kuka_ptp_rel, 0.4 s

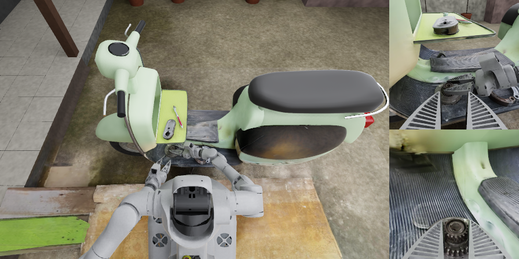R joints -31 -16 -46 -59 13 6 33, 531 143 42, 37 84 -40, 91 -41 0, 42. L joints 115 36 -3 -153 -27 22 18, 353 167 203, 84 -22 -50, -25 -97 1, 44. Camera -185 -4 1423, 54 -1 -84, -1 -100 1

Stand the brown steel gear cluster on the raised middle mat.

R: PTP_REL {A1 -2.43, A2 -3.70, A3 1.06, A4 -9.42, A5 0.64, A6 -5.30, A7 -0.50}
R: GRIP(0.0)
L: GRIP(44.5)
